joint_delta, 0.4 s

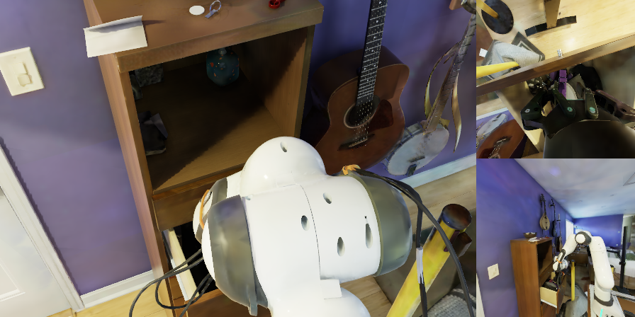R joints -2 12 -9 -145 15 156 -8, 450 -85 41, 2 8 -100, 25 96 8, 50. Camera -107 147 1093, 62 -22 -75, -33 -94 0

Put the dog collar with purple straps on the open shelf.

R480580534505552572468499
